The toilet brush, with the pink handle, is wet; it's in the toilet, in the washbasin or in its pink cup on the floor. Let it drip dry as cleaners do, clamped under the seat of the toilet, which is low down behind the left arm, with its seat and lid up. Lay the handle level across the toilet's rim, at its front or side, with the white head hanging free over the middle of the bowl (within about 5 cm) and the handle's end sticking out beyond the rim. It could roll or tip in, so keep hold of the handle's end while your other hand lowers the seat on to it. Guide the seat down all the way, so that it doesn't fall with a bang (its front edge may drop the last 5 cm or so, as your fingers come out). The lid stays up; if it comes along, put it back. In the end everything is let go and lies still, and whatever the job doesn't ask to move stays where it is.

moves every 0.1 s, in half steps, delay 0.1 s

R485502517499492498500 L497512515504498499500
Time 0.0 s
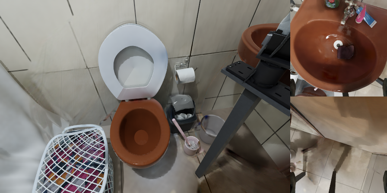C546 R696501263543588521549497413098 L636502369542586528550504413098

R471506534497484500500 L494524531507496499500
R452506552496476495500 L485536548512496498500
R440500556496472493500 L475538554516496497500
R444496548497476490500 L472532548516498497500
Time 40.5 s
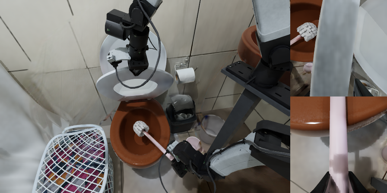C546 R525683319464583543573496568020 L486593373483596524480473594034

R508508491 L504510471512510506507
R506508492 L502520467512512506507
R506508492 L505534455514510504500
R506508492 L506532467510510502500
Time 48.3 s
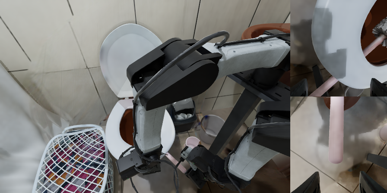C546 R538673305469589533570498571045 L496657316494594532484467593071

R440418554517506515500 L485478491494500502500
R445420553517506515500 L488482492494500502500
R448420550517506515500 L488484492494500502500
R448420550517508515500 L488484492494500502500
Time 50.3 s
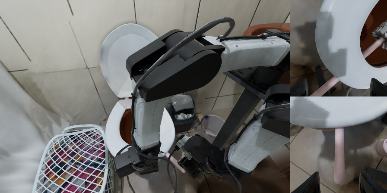C546 R530659312464584541572498569045 L494654315493595529484470594071

R506506495
R506506495
R505506496
R505506496
R505506496
R505506496
R505506496
R505506496
R505506496
R505506496
R505506496
R505504496
R502504496
R503504497
R503504497
R502504496
R503504497
R503504497
R503504497
R503504497
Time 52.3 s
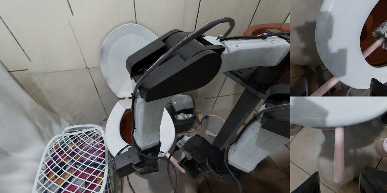C546 R531660311464584541572497569045 L494654315493595529484470594071

done
